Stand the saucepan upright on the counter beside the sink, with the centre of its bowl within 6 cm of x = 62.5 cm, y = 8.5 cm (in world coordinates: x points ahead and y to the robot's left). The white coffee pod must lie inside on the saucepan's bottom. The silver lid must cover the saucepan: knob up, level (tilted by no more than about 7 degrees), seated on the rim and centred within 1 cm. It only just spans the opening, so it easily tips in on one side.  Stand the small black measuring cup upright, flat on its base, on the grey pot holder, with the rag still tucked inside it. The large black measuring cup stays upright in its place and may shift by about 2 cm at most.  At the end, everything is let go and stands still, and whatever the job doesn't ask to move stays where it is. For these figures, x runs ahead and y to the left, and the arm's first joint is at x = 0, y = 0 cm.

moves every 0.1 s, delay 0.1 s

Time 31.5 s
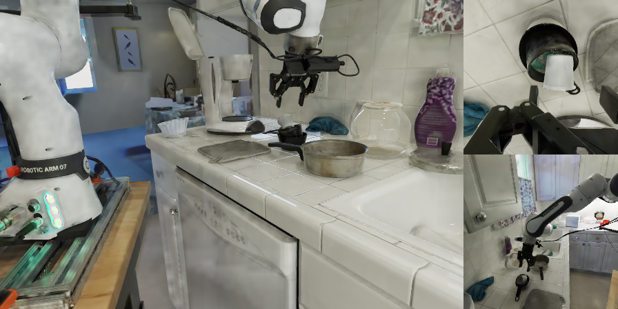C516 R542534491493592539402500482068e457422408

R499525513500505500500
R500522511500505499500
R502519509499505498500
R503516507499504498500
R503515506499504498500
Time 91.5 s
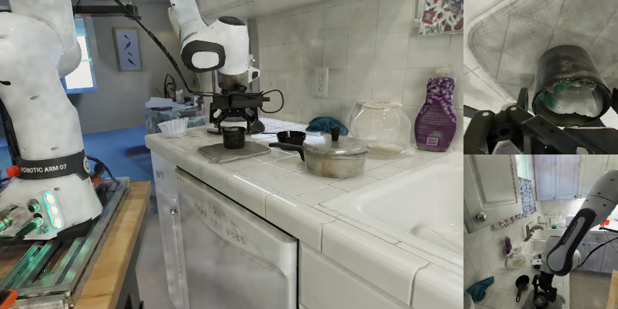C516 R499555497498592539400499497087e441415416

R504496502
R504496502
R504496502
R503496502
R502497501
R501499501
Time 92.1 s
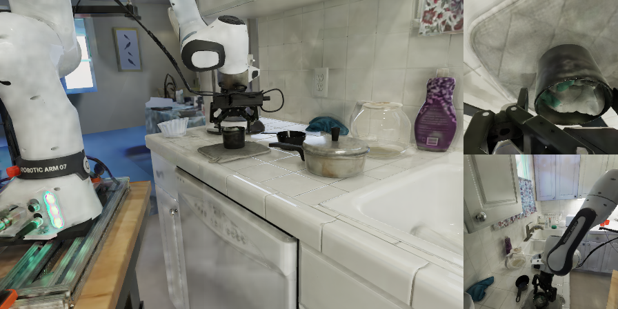C516 R499554497499592539400500497087e441415416

R501489495
R501478491
R500458483
R499442476
R497432472
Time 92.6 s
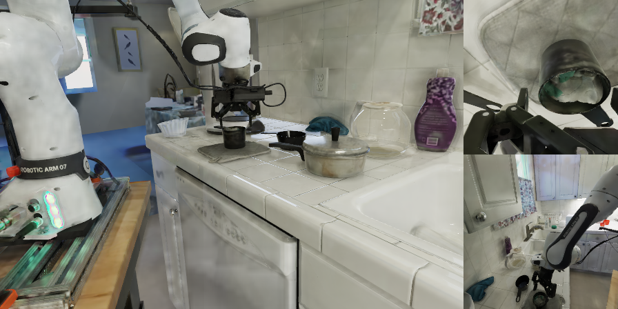C516 R501546495499591541400500498087e432412415

R495428471
R493440474
R493453477
R492474482
R493490486
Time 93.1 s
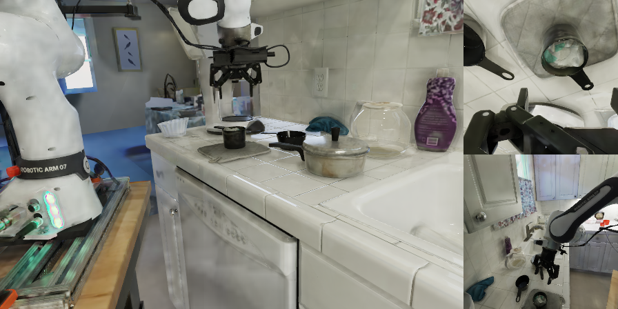C516 R502523489500591541400502496087e411408414

R494500489498501503500
R494504492499501503500
R496504493499501503500
R496503494499501503500
R497502495
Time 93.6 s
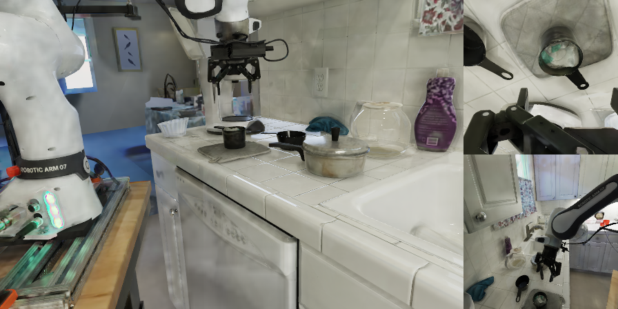C516 R501523487499592540400501496087e408408414

R498501497
hold
hold
hold
hold
hold
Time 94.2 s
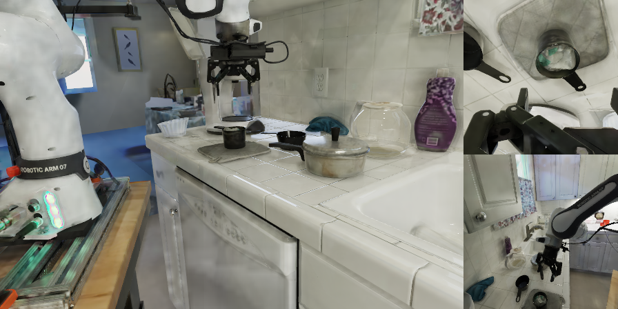C516 R500523486498592540400499497087e408408413

hold
hold
hold
hold
hold
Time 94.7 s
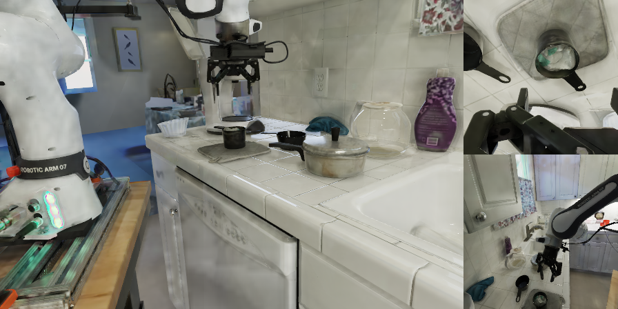C516 R500523486498592539400499497087e408408413

hold
hold
hold
hold
hold
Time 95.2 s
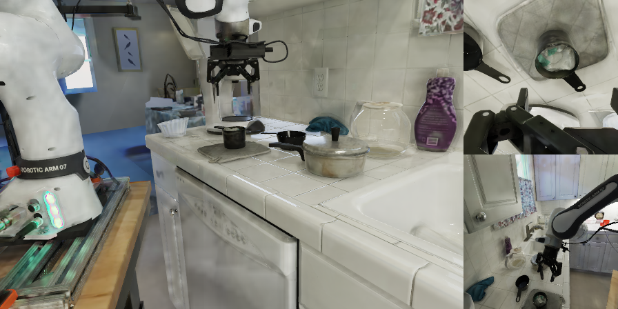C516 R500523486498592539400500497087e408408413

done
